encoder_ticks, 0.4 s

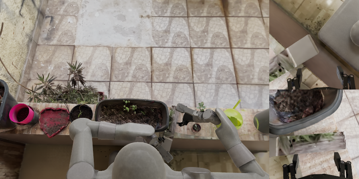R joints 10 74 -29 -107 23 29 52, 357 -270 174, 19 44 -87, 94 -35 3, 70. L joints -55 10 96 -103 9 42 -59, 192 -129 123, -10 -32 -94, -68 72 -17, 71. Camera 59 26 1398, 37 0 -93, 1 -100 1
2162,2887,1716,828,2312,2376,2635,70,1417,2162,3138,876,2154,2521,1376,71

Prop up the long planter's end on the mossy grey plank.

2307,2820,1645,889,2161,2250,2816,71,1386,2112,3188,916,2195,2453,1371,71
